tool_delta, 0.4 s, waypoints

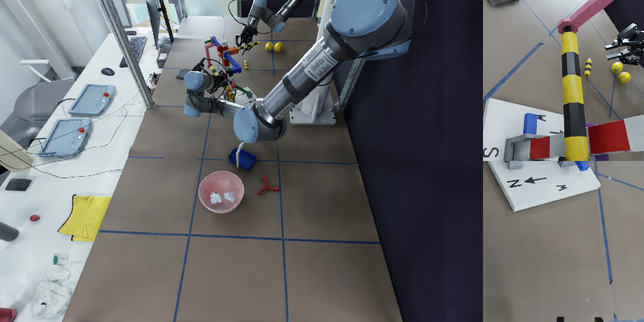R -20 877 1505, -41 84 -36, -91 -42 6, 32. L -117 809 1090, 32 60 73, 62 -72 32, 22. Camera 1016, -1 82 58, 100 2 0

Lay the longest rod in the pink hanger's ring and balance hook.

R417449505552484494501 L500500500500500500478
